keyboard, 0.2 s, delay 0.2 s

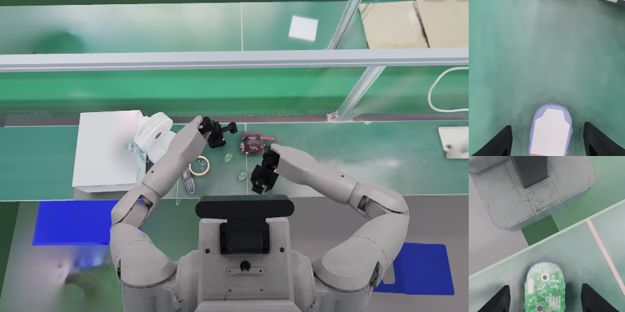R 104 1318 285, -18 89 -43, -90 3 44, 53. L -73 1319 507, 28 96 8, 24 1 -97, 53. Camera 1337, -1 95 31, 100 1 0

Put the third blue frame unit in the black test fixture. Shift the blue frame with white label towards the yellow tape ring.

R> a1 f2 s1 x31 L> f1 x31
